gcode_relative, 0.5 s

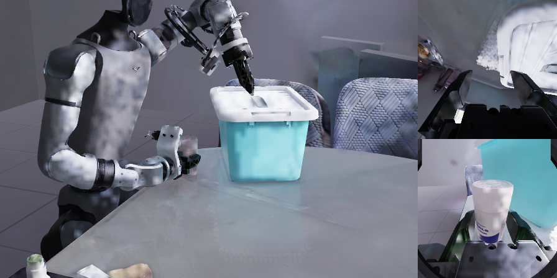R 126 115 48, 7 99 -8, 100 -7 -2, 45. L 284 94 230, 43 -12 -89, -24 94 -24, 64. Camera 612 -935 451, -36 88 -30, 92 38 0

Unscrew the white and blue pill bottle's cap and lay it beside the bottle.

T1 G91 G1 X38.0 Y-78.1 Z0.6 A0.9 B-0.1 C-3.9 S0.0
T2 G91 G1 X-14.0 Y-57.6 Z-19.7 A7.6 B-4.9 C-35.7 S66.2
